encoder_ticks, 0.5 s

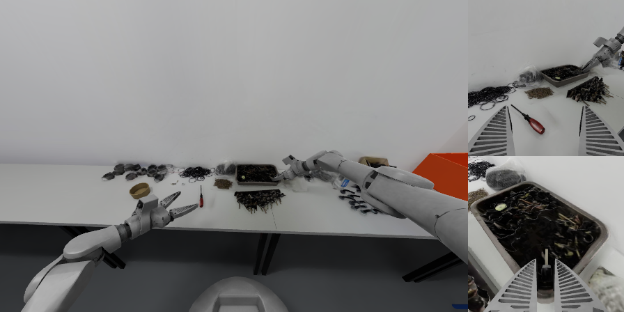R joints 10 -38 -67 -40 36 -19 48, 733 -257 56, 45 46 -76, 71 -70 0, 28. L joints 84 19 -26 -121 -16 17 -48, 474 252 153, 78 -54 -31, -57 -82 1, 119. Base. Camera 49 25 671, 84 0 -54, 0 -100 0
2156,1613,1289,1595,2461,1827,2589,28,3004,2266,1747,671,1861,2241,1498,119,0,0,2048

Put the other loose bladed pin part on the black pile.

2156,1612,1289,1593,2462,1823,2587,19,3004,2266,1747,671,1861,2241,1498,119,0,0,2048
